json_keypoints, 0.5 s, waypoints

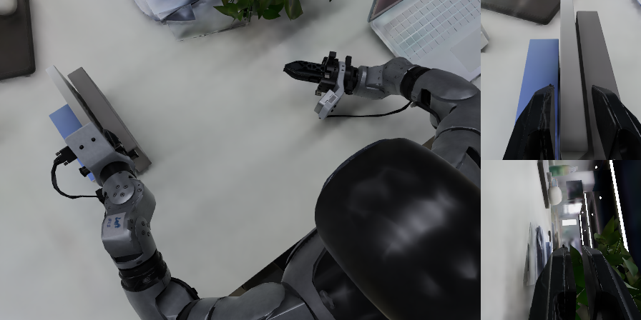R 325 -172 94, 73 68 2, 2 -6 100, 10. L 398 208 151, 88 0 -47, 0 -100 0, 29. Camera 90 121 771, 20 -14 -97, -59 -81 0
{"right": {"points": [237.1, -254.4, 91.2, 324.3, -171.5, 79.4, 324.9, -173.2, 109.0]}, "left": {"points": [292.0, 207.4, 207.0, 398.2, 183.1, 151.0, 398.1, 232.4, 151.2]}}

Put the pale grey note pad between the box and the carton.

{"right": {"points": [237.1, -254.4, 91.3, 323.6, -169.4, 44.5, 325.7, -175.3, 144.0]}, "left": {"points": [228.3, 207.4, 215.3, 342.4, 176.4, 178.2, 342.5, 238.0, 178.1]}}
